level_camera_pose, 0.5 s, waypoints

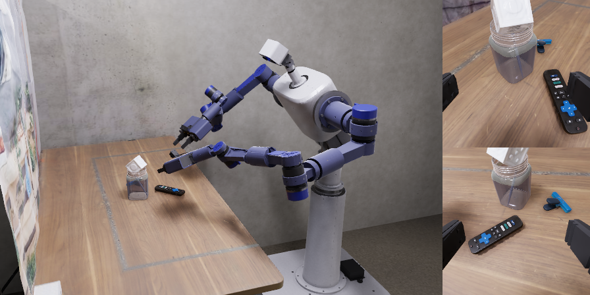R -183 682 1908, -67 57 -48, -53 9 84, 69. L -216 704 1692, -74 47 48, 56 4 83, 74. Base. Head 0 55. Camera 871, 0 34 94, 100 0 0
R454670727433557452447509584069 L446676673426547548556504583074 B500500500 E500500

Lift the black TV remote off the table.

R453676720437572472473514595068 L455678665448563557575501566074 B500500501
